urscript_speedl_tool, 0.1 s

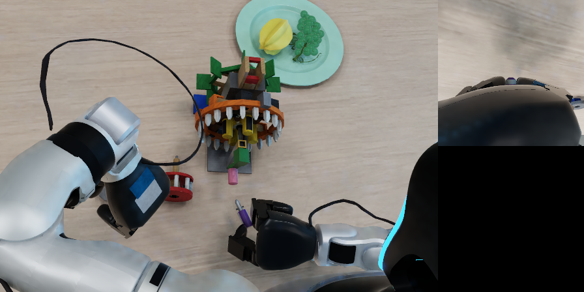R 180 680 178, -22 87 45, -90 1 -44, 13, tips -32 75 131, -33 95 124, -59 42 53. L -57 614 186, -63 77 10, 53 52 -67, 15, tips 24 73 117, 24 95 119, 54 44 49. Camera 728, 17 89 42, 98 -19 0

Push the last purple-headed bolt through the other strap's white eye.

speedl(in_tool([-0.196, 0.016, -0.103, -0.04, -0.16, 0.58]), a=5) # right
rq_move(255) # right
set_thumb([0.000, 0.000, 0.000]) # right
set_index([0.000, 0.000, 0.000]) # right
set_middle([0.000, 0.000, 0.000]) # right
speedl(in_tool([0.000, 0.000, 0.000, 0.00, 0.00, 0.00]), a=5) # left
rq_move(201) # left
set_thumb([0.000, 0.000, 0.000]) # left
set_index([0.000, 0.000, 0.000]) # left
set_middle([0.000, 0.000, 0.000]) # left
